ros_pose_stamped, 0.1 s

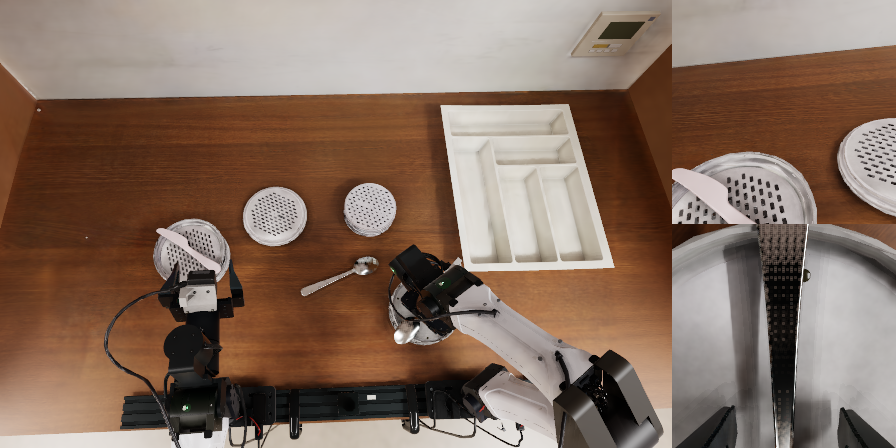R 176 -164 60, 10 -13 -99, -70 -71 2, 41. L 245 270 168, 98 10 -19, 8 -99 -13, 93. Camera 35 45 931, 36 -3 -93, -3 -100 2
right_pose: {position: {x: 0.1762, y: -0.1645, z: 0.0603}, orientation: {x: 0.922, y: -0.378, z: 0.071, w: 0.040}}
right_gripper: {position: 0.0409}
left_pose: {position: {x: 0.2449, y: 0.2699, z: 0.1682}, orientation: {x: -0.772, y: 0.012, z: -0.631, w: 0.075}}
left_gripper: {position: 0.0932}

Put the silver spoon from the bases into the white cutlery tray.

right_pose: {position: {x: 0.1758, y: -0.1640, z: 0.0601}, orientation: {x: 0.922, y: -0.378, z: 0.069, w: 0.039}}
right_gripper: {position: 0.0350}
